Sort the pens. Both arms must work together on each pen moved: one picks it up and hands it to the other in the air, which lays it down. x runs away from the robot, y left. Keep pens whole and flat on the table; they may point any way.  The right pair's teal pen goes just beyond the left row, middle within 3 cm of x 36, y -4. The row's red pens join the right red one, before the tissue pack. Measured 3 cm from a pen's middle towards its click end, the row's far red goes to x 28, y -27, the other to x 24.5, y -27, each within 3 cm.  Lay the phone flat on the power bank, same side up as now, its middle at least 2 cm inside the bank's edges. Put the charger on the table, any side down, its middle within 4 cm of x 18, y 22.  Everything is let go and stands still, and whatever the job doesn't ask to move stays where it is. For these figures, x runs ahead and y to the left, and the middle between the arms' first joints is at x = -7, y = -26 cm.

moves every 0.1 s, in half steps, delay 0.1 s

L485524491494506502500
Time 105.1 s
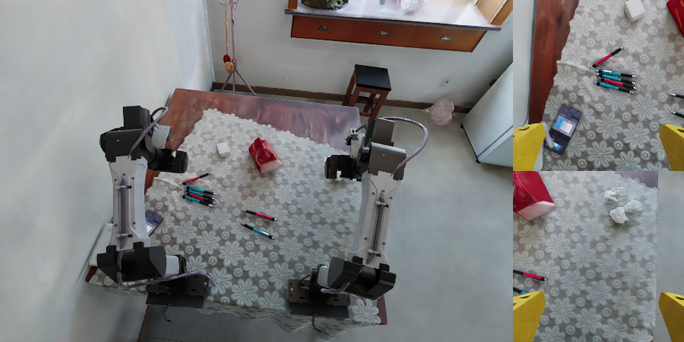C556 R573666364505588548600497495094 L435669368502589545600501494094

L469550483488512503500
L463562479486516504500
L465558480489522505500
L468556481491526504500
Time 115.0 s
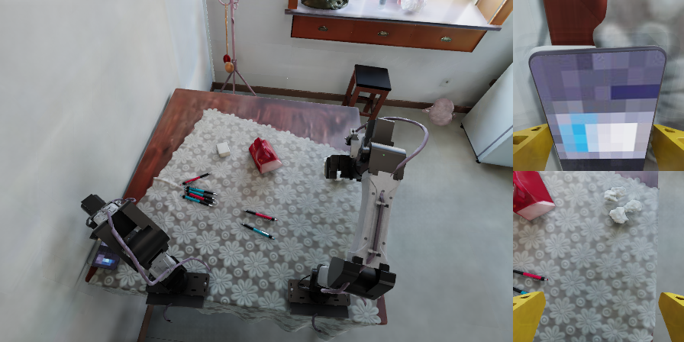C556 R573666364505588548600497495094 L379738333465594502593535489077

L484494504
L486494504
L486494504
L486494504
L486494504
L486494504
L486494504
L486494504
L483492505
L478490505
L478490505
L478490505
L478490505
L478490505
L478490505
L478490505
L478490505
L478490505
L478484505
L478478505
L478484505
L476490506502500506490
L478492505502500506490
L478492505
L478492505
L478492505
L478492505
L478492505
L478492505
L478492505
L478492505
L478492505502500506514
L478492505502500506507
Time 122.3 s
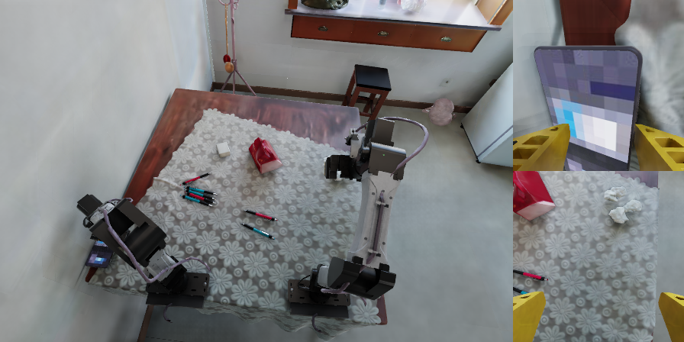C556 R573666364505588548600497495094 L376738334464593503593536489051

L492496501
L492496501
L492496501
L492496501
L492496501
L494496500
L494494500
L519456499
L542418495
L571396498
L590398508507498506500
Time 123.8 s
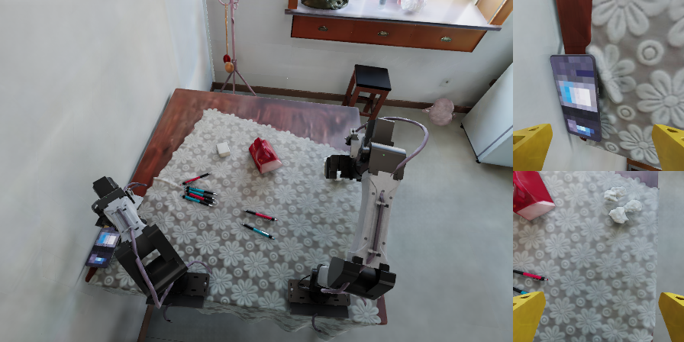C556 R573666364505588548600497495094 L393719338464593505592537486081

L544496538511482495500
L549502549510484493500
L559504562511486491500
L545506540508486492500
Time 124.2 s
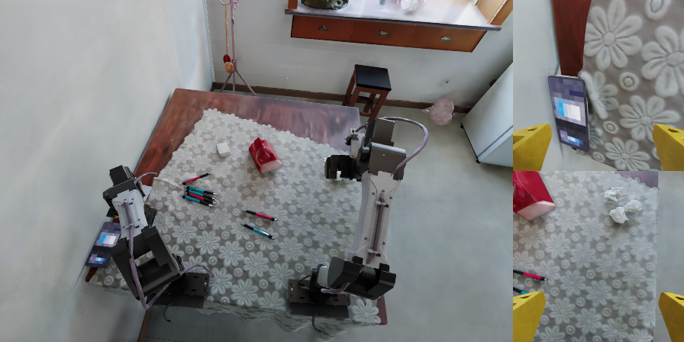C556 R573666364505588548600497495094 L400717346465593510593536492082

L545506540509484492500
L549506549509486492500
L557506563511486489500
L542506543508488492500
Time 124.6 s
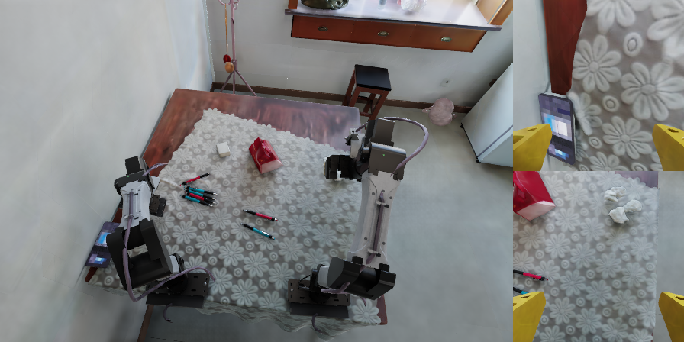C556 R573666364505588548600497495094 L406718355467594513594533496082

L543504545509486492500
L550504553511488491500
L558504566513488490500
L545506544509488492500
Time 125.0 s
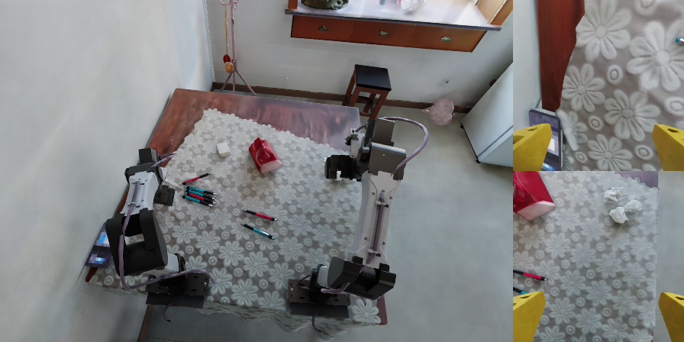C556 R573666364505588548600497495094 L413718365469594517595531502082

L547506543509488492500
L551506550509488492500
L560506566511490491500
L544506542508490492500
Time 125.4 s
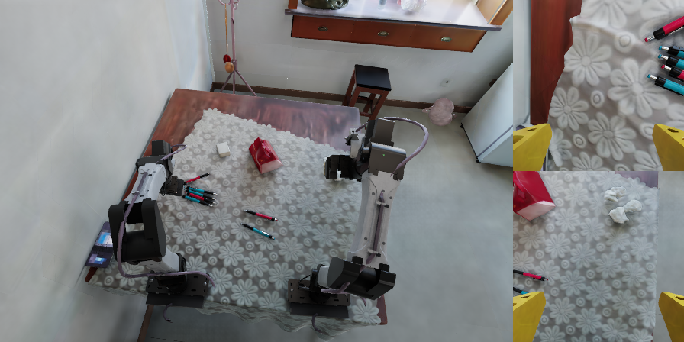C556 R573666364505588548600497495094 L419718375471593522596528506082

L544506542508490492500
L549506549508490492500
L560506564509490492500
L546508541506490493500
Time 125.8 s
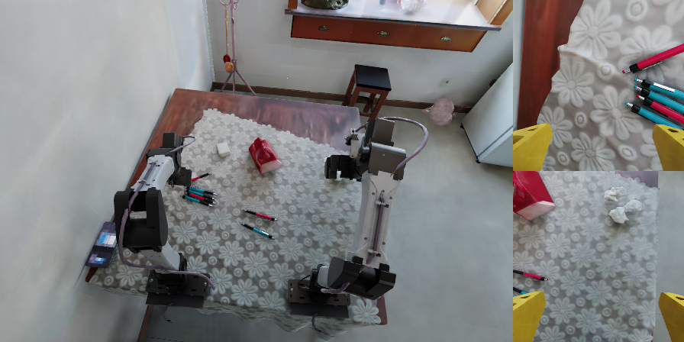C556 R573666364505588548600497495094 L426718384473593527596525511082

L546508541508490492500
L549506549508490492500
L559508562509490492500
L545510540506492493500
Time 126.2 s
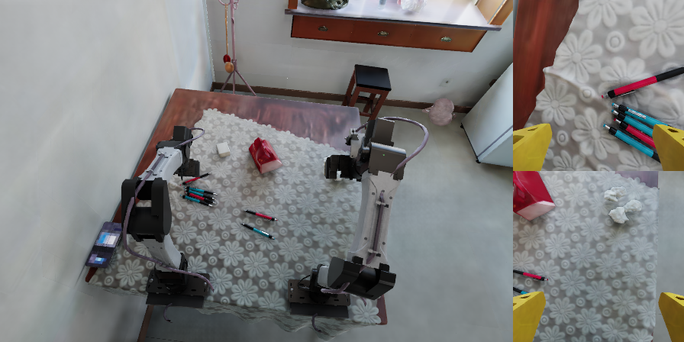C556 R573666364505588548600497495094 L432718394476592531597521515082

L545510540506490493500
L548506547508490492500
L559508562510490493500
L547510539505492496500
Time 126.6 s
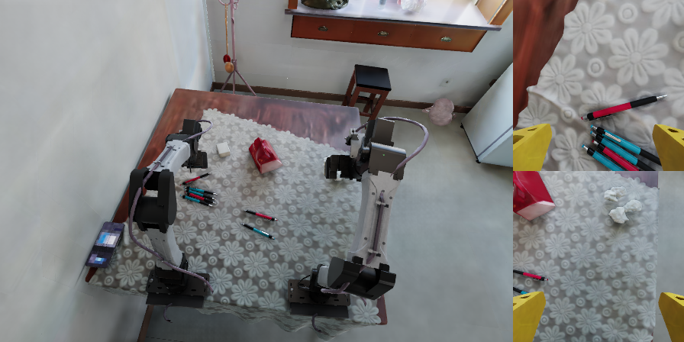C556 R573666364505588548600497495094 L439718404478591536597516519082

L544512538505492496500
L548508547507492495500
L557510558508490492500
L547512539504492494500
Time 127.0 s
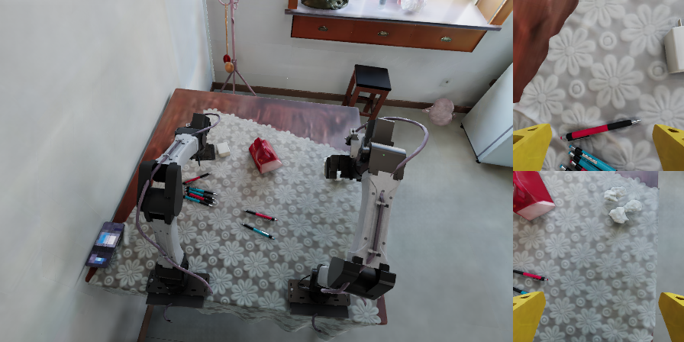C556 R573666364505588548600497495094 L445718414479589540597513523082

L547512539507492495500
L550510546507492495500
L560512559508492494500
L547516539505494496500
